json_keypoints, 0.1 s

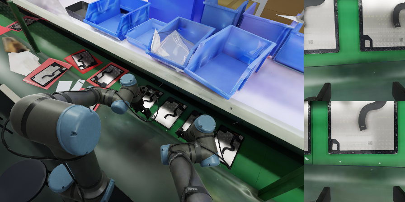R 506 -12 74, 14 18 -97, 0 -98 -18, 88. L 508 292 68, 13 -17 -98, -2 -99 17, 87. Camera 51 -115 975, 50 37 -78, 59 -80 0
{"right": {"points": [490.0, -32.8, 190.9, 506.1, 41.4, 83.6, 506.5, -64.5, 64.4]}, "left": {"points": [492.5, 312.4, 184.9, 507.3, 239.3, 76.7, 509.6, 345.0, 58.7]}}

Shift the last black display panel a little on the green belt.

{"right": {"points": [481.3, -43.0, 196.1, 498.0, 30.5, 88.4, 498.6, -75.5, 69.8]}, "left": {"points": [482.5, 313.7, 189.6, 498.9, 241.0, 81.2, 501.4, 347.2, 63.8]}}
